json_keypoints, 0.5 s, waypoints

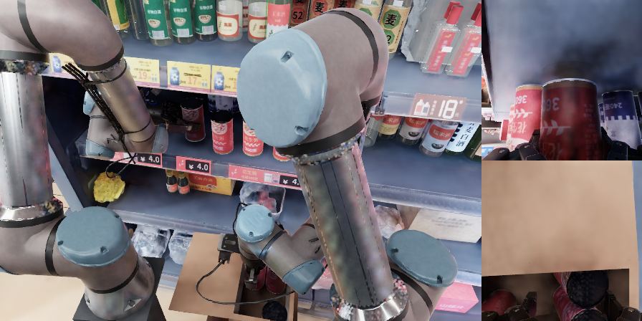R 135 -9 -446, 24 -2 -97, 97 -9 24, 77. L 494 201 -217, 27 -90 -34, 96 29 -1, 66. Camera -328 -6 373, 74 6 -67, 8 -100 0
{"right": {"points": [106.3, -6.1, -329.6, 87.7, -4.3, -457.7, 181.7, -13.2, -434.6]}, "left": {"points": [461.5, 309.0, -175.5, 535.5, 213.9, -217.0, 453.2, 188.6, -216.4]}}

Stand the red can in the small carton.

{"right": {"points": [103.0, -4.8, -293.8, 84.9, -3.3, -421.9, 178.3, -12.1, -398.7]}, "left": {"points": [433.6, 308.2, -170.6, 485.2, 205.5, -211.7, 441.6, 193.5, -211.5]}}
